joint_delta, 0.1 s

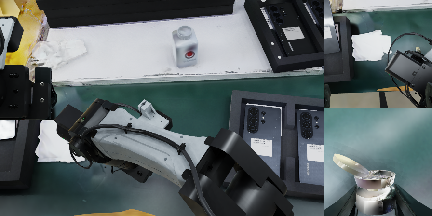R joints 57 138 113 -71 21 93, 291 104 26, 24 -28 -93, -59 -80 9, 37. L joints 11 78 99 -85 6 10, 279 265 306, 44 -2 -90, -2 -100 1, 98. Camera 0 17 764, 49 7 -87, 2 -100 -7

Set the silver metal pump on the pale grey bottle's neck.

R506364351629581418493 L478523519487530489494
